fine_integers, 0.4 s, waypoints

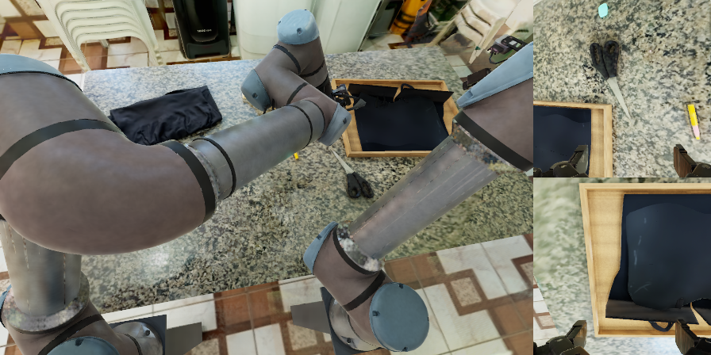R 578 -806 190, 42 -4 -91, 10 99 1, 88. L 514 -284 176, -2 -43 -90, 11 90 -43, 88. Camera 51 4 777, 44 -13 -89, -16 -98 7
57838,-80566,19044,1434,27055,-216,8760,51414,-28397,17597,1798,30561,-6922,8760

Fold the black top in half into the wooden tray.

57773,-80603,19957,1408,27026,-298,8755,51454,-26680,17724,1755,30539,-7041,8734
